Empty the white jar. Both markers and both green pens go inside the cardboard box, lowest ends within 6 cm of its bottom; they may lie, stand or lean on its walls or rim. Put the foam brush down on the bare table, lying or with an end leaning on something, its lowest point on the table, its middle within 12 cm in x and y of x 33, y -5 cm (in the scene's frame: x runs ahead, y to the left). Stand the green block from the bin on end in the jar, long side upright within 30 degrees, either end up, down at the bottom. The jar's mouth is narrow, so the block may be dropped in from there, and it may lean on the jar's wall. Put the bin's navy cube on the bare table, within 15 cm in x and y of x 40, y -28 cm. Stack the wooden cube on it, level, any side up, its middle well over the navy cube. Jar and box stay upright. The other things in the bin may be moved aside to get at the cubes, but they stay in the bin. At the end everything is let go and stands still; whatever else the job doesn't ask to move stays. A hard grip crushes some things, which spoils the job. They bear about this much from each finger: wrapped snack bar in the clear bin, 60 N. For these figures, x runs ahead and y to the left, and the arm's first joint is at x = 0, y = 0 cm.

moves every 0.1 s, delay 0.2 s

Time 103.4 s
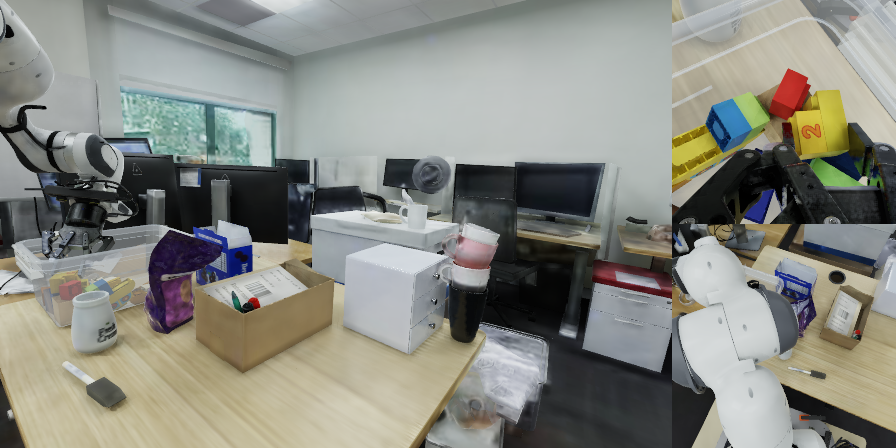C511 R356562423511577437406487469045e361450363

R525506549514498498490
R536521552517498498490
R540531542515498498490
R539536531512498499490
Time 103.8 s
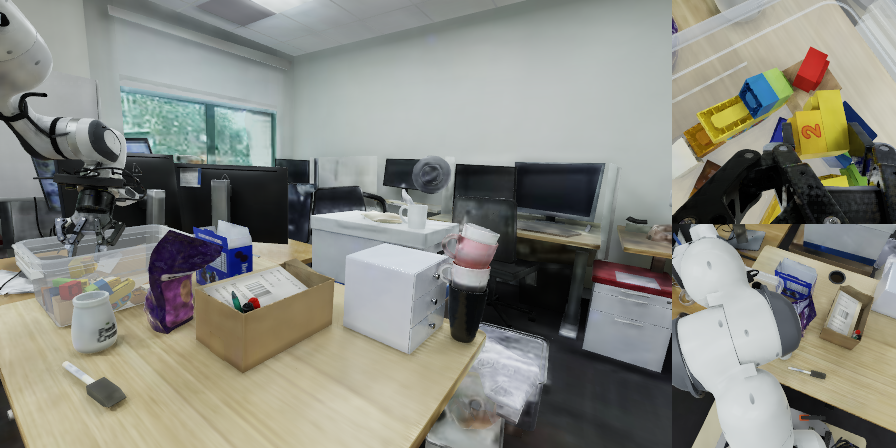C511 R360558434513584448406493466045e362448362

R527537517507499499490
R515536508504499499490
R506530504
R501525503
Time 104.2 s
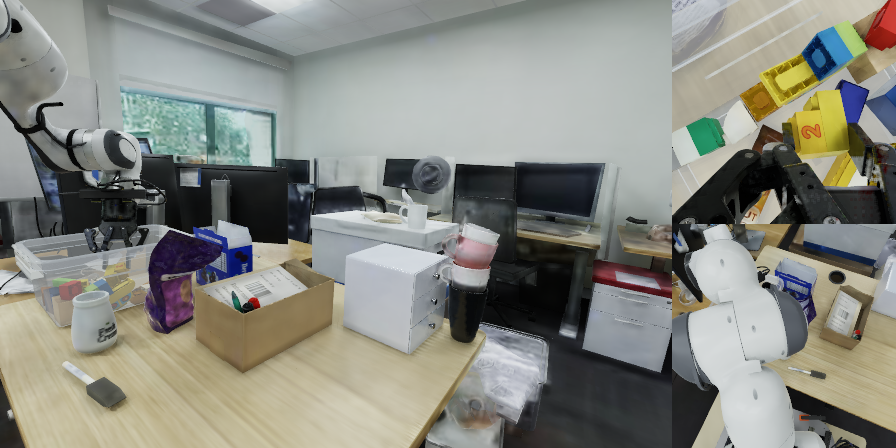C511 R371568443514590460407499465045e365450363

R501516503
R501510503
R501506504
R501505504
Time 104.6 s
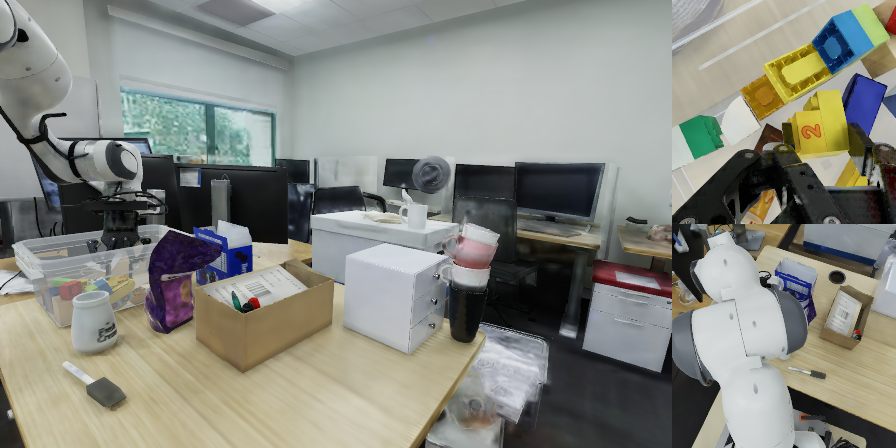C511 R371573443515591461407499464045e365451365

R501505503
R501505503
R501505503
R501504503
R501503504
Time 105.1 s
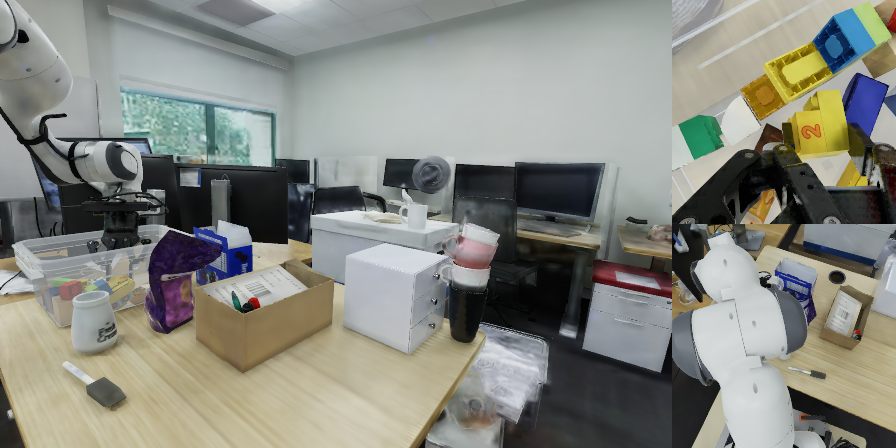C511 R371573443515591461407499463045e365451365

R500501504
R500500503
R500499502
hold
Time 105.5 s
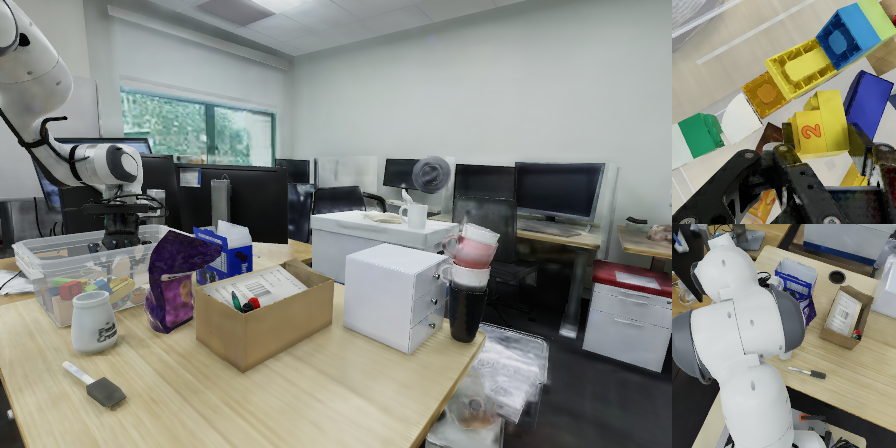C511 R371574443516591461407500463045e365452366

hold
R500499498
R500499498
R500499498
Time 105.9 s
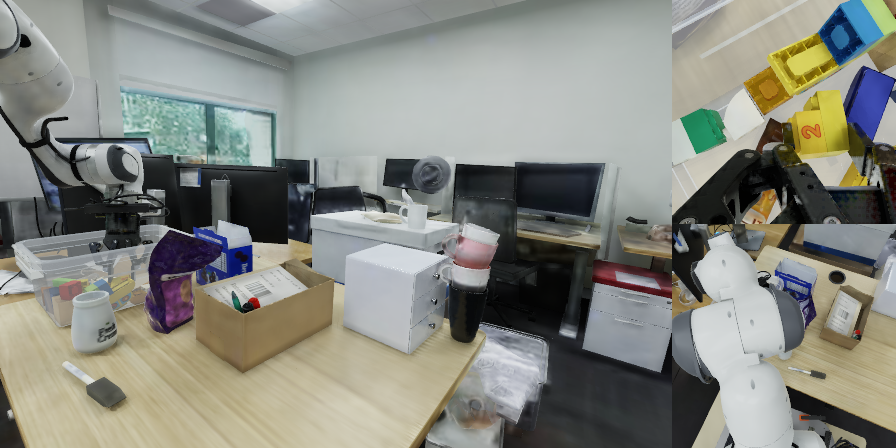C511 R371574444516591461407500464045e365452366

R500499498
R500499498
R500499498
R500499498
R500499498
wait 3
R500500500500500501514
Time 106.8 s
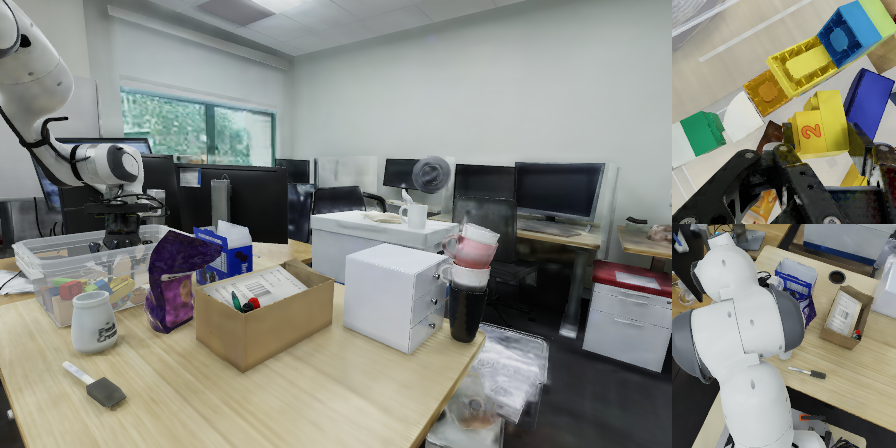C511 R372574444516590460407500464045e365452366

R500500500500500501511
R499499500500500501511
R500499500500500501505
R499487501
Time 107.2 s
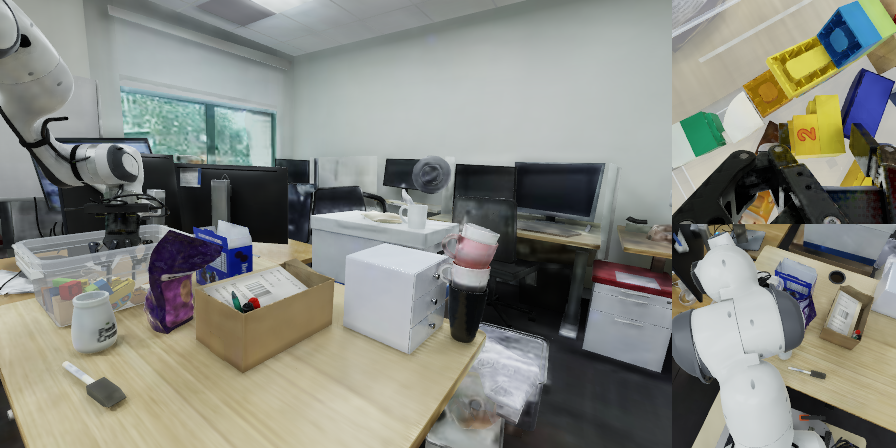C511 R372574443516590460407500464056e365452366

R499475502
R494464494498505499500
R490457486497509498500
R480457464493520494500
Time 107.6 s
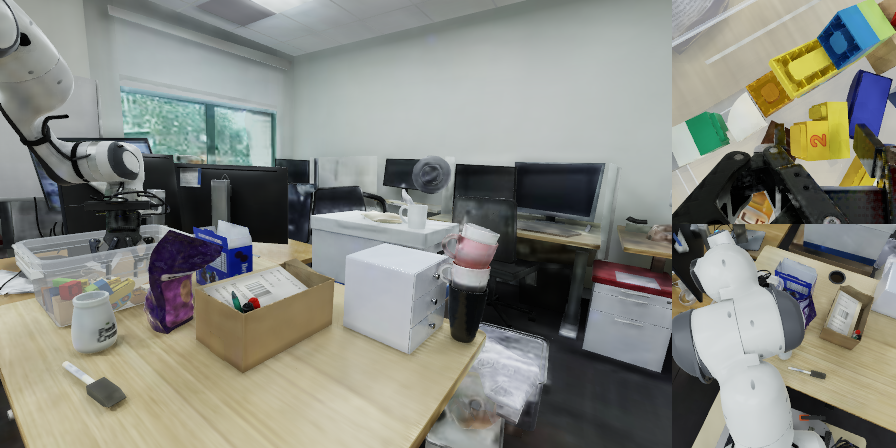C511 R372570444516590459406501465055e364451365

R471460447490529492500
R469473439490530491479
R472485437491527491479
R481502448494519494482
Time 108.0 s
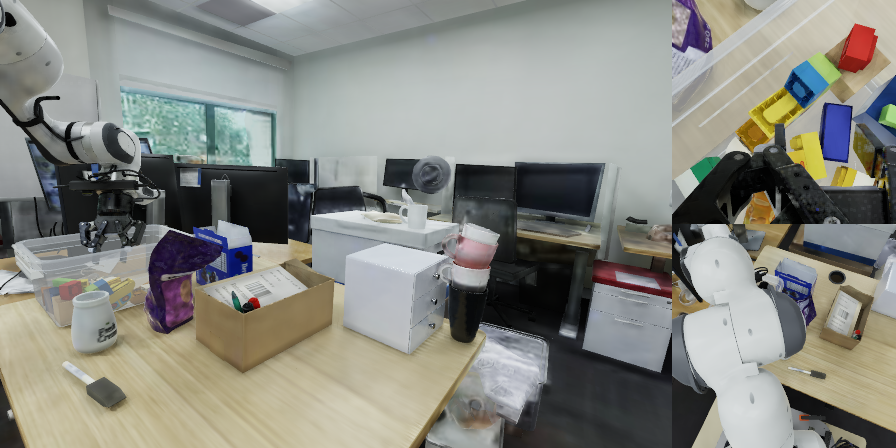C511 R367558433512584448401506486053e363448361

R489513458496513496492
R494518468499508498500
R497519476501505500500
R497517483503504501500
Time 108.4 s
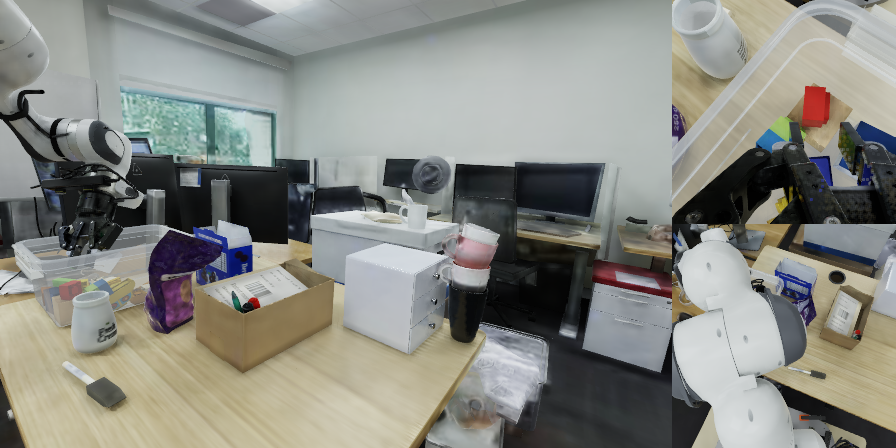C511 R363559421509580440401512500034e362445358

R496513487503503501500
R496508491504502501500
R495504494504502501500
R495502496504502501500
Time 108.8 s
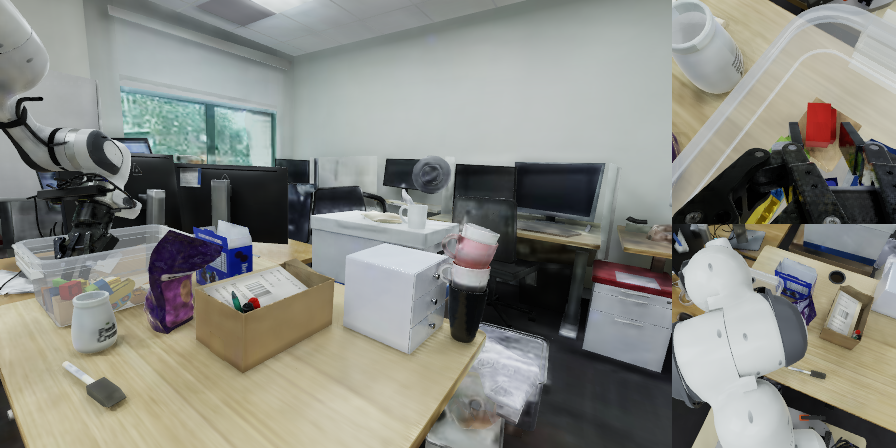C511 R364563417509579439401512502035e362445357

R495501497504502501500
R495502498504502501500
R495502498503502501500
R496502497503501501500
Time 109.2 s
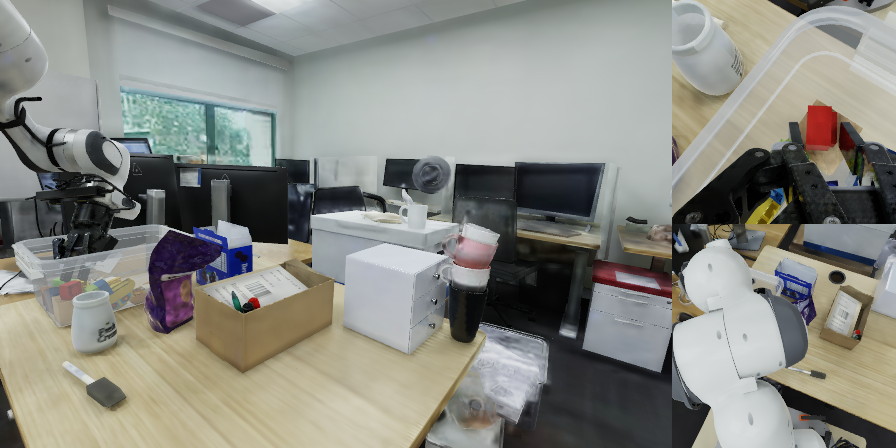C511 R364563417508579440401512502035e362444357

R498501497
R499500498
hold
hold
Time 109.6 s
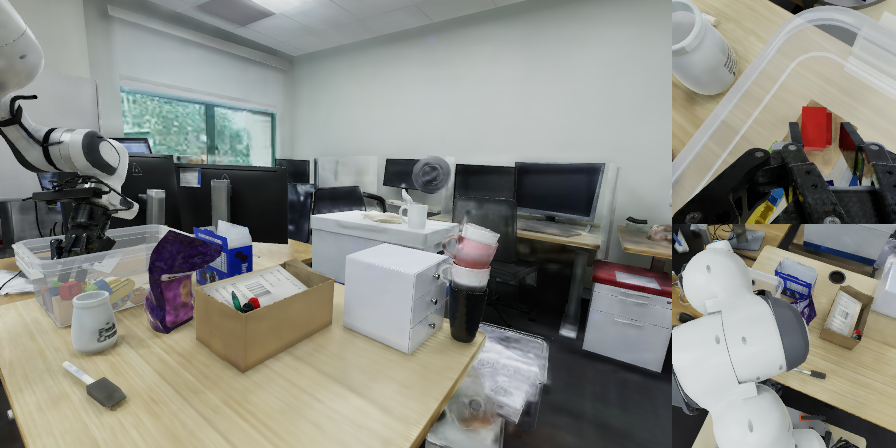C511 R363564416507581442401511504035e362443355

hold
hold
hold
hold
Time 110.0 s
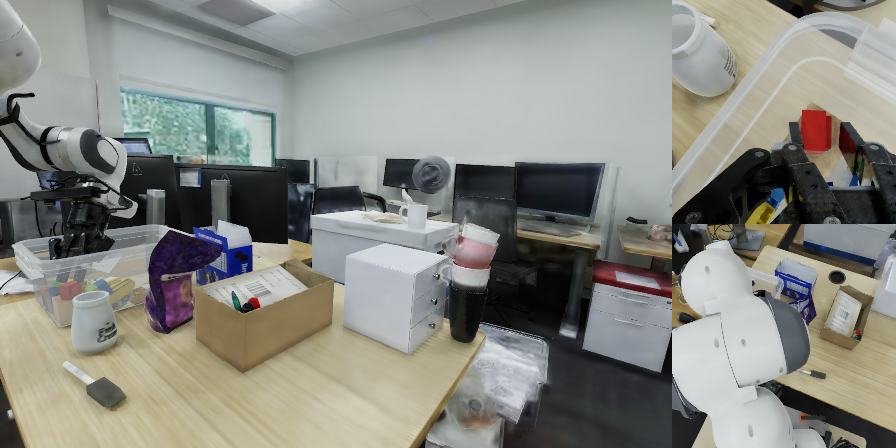C511 R363564416507581442401511504035e362442354

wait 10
R500500502
R500500502
hold
hold
hold
hold
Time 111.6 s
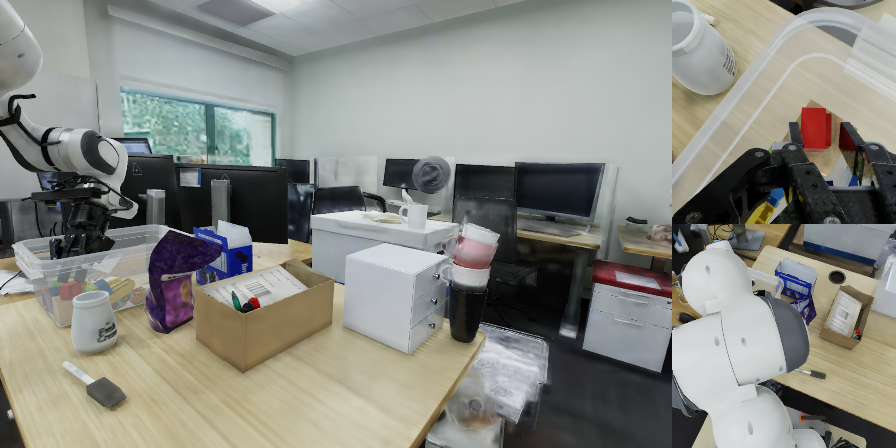C511 R363564416507581442401511504035e362443355

hold
R501504497
R501508494499499500500
R502510493
R502511492
R502509493
R502506494
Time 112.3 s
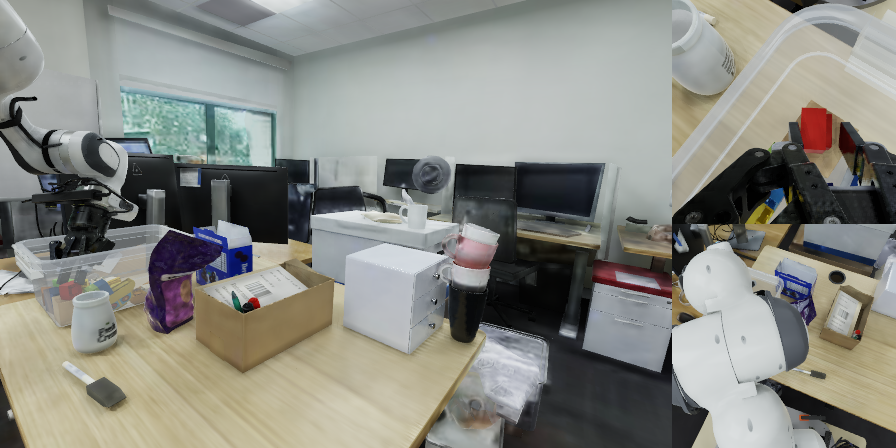C511 R362565416507581441401511503035e362443356

R502503495
R502502496
R502501496502499499494
R502501496501499499494
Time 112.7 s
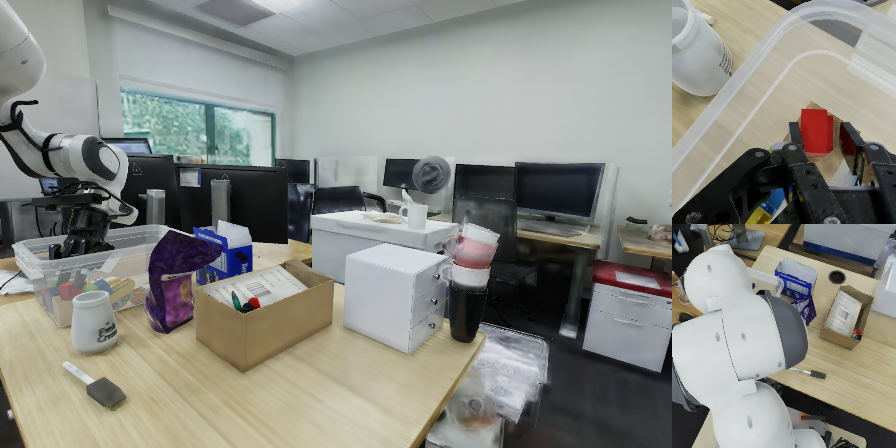C511 R362567415507580441401511503035e362444356

R502499496501499499467
R503497497501499499471
R503497498501499499474
R503497499501499499477
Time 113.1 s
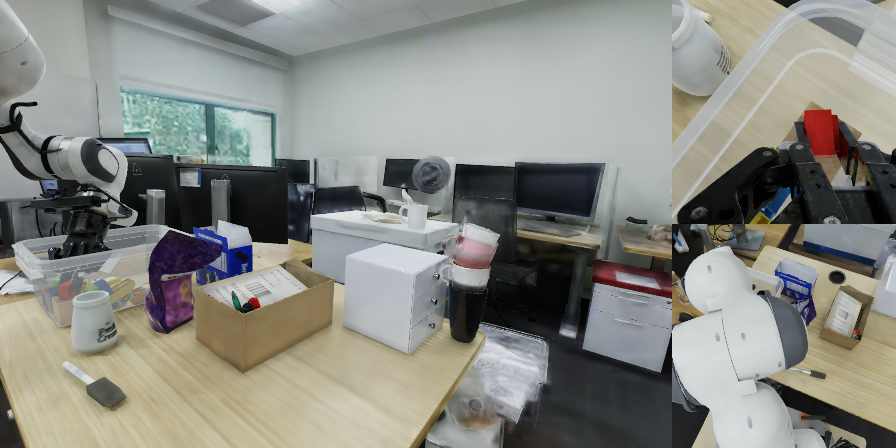C511 R362568414507581441401510503024e362443356

R502498499500500499477
R501499500500500500477
hold
hold
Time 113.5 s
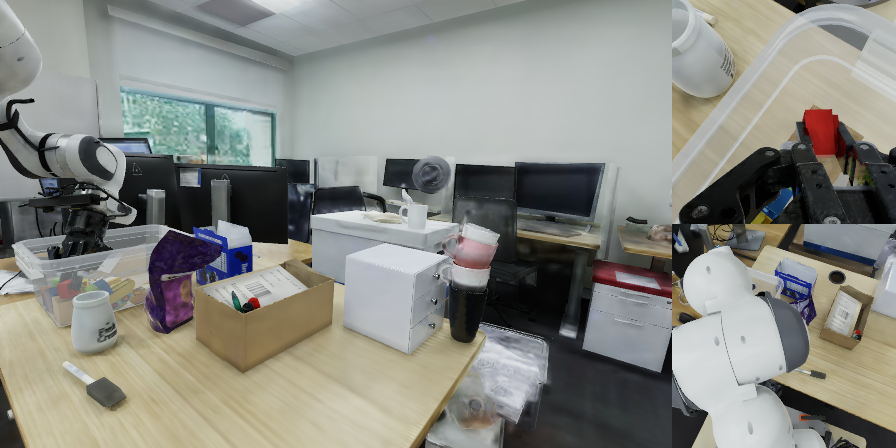C511 R363567414508581442401511503024e362442355

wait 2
R501489501
R501476502
R502464511501504500490
R502455519501508500490
R503451543504520500490
R502452562507531500490
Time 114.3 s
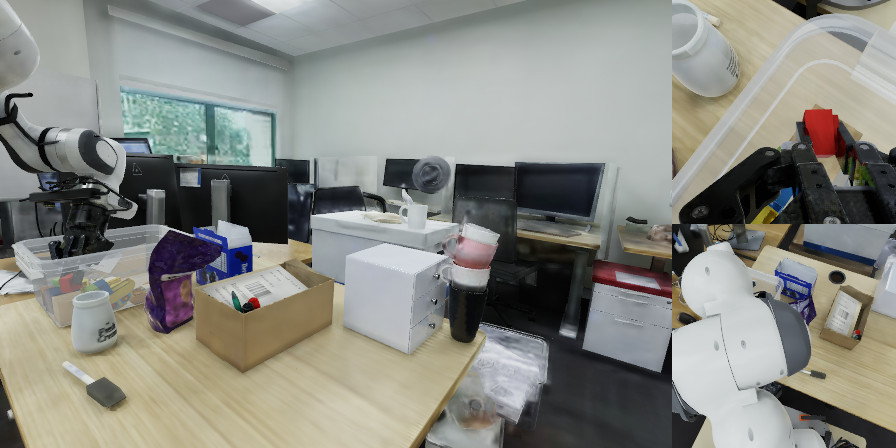C511 R364561416508582444401512504024e362441353

R501463578509541500490
R501476585509545501490
R499499579507543502490
R497518572506540502490
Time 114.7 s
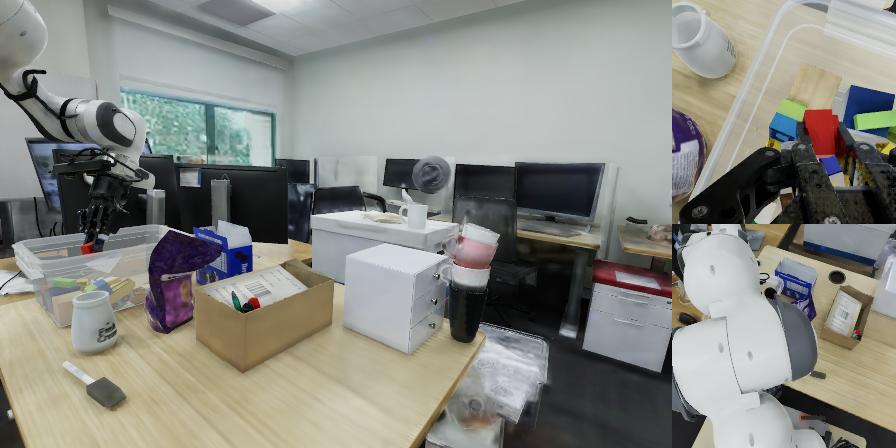C511 R367547435493589456407510536024e364442354

R495542560506538502490
R494558552507537502490
R493565537506533502490
R493567524505530502490
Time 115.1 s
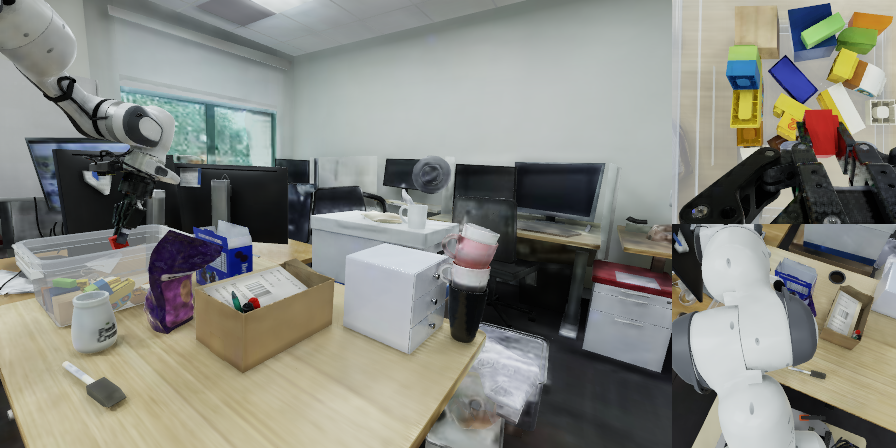C511 R368552451480593468424506564024e367447360

R493557513503522502490
R492546506501516502490
R492532504500511502490
R492523503500508503490
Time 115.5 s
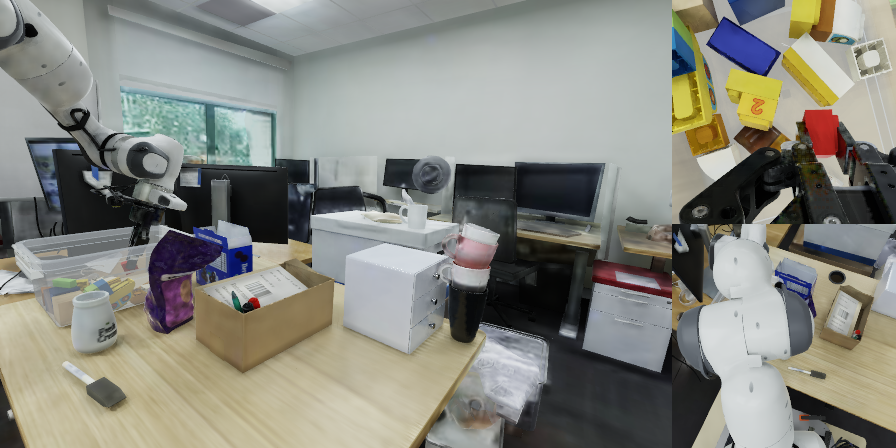C511 R368572458474594480442501582024e368452366

R492514504500506503490
R492508503499505503490
R492505503499505503490
R492504504499505503490
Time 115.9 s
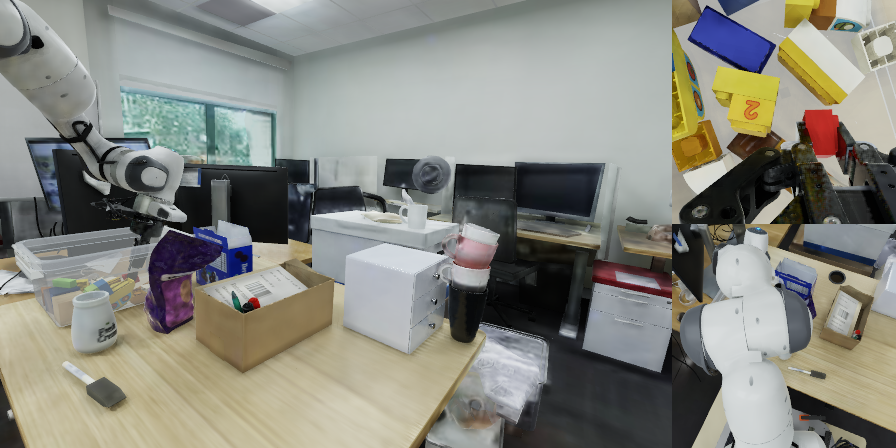C511 R368577458473595482445501583024e368454367

R492504503499505503490
R492504503499505503490
R494504503499504502490
R496504503
